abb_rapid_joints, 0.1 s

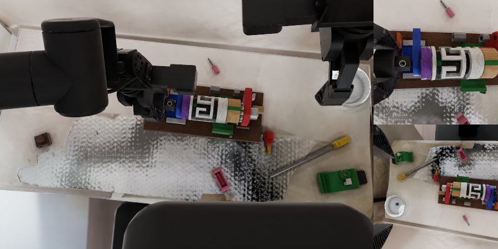R joints -154 -24 137 -125 -84 49 39, 361 -144 321, 1 -10 -99, 100 7 0, 100. L joints 109 130 85 -124 31 62 -32, 343 114 59, 1 -26 -97, -100 2 -1, 44. Camera 135 36 855, 21 2 -98, 9 -100 0
T_ROB_R: MoveAbsJ [-153.9,-23.6,137.4,-125.1,-83.9,49.4,39.4], vmax, fine, tool0;
T_ROB_R: g_MoveTo 100.3;
T_ROB_L: MoveAbsJ [109.4,129.5,84.9,-124.4,31.0,61.9,-31.9], vmax, fine, tool0;
T_ROB_L: g_MoveTo 43.7;

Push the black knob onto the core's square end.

T_ROB_R: g_MoveTo 100.2;
T_ROB_L: MoveAbsJ [109.7,129.9,85.2,-124.5,31.4,62.4,-31.6], vmax, fine, tool0;
T_ROB_L: g_MoveTo 0.0;
